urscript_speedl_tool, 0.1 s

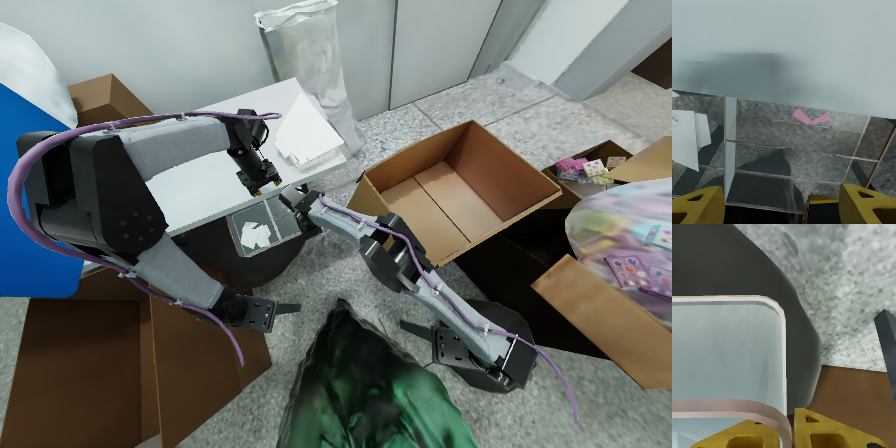R -146 652 263, -24 96 12, 40 21 -89, 2. L -254 501 353, -6 99 11, 84 -1 55, 46. Camera 559, -6 92 40, 100 6 0

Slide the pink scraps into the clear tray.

speedl(in_tool([0.000, 0.000, 0.000, 0.00, 0.00, 0.00]), a=5) # right
rq_move(255) # right
speedl(in_tool([0.019, -0.151, -0.146, -0.02, -0.06, -0.01]), a=5) # left
rq_move(38) # left
